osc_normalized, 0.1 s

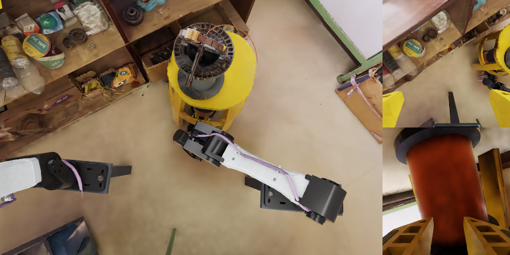R 288 -43 113, 92 -15 -37, 25 94 22, 33. L 273 355 785, 43 0 -90, 2 -100 1, 94. Camera 57 -12 1041, 18 2 -98, 9 -100 0

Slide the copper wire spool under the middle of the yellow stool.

[0.000, 0.000, 0.000, 0.000, 0.000, 0.000, 0.30, 0.000, 0.000, 0.000, 0.000, 0.000, 0.000, -1.00]
